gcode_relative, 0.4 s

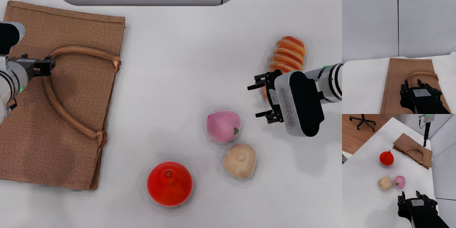R 440 -106 116, 17 48 -86, 90 29 33, 45. L 530 317 96, 60 -6 -80, -9 -100 1, 39. Camera 103 58 1043, 32 0 -95, 0 -100 0

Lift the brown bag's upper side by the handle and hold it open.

T1 G91 G1 X-6.7 Y6.1 Z-8.0 A-4.7 B2.4 C2.7 S44.5
T2 G91 G1 X0.7 Y1.8 Z-6.1 A0.7 B3.6 C-0.4 S38.6
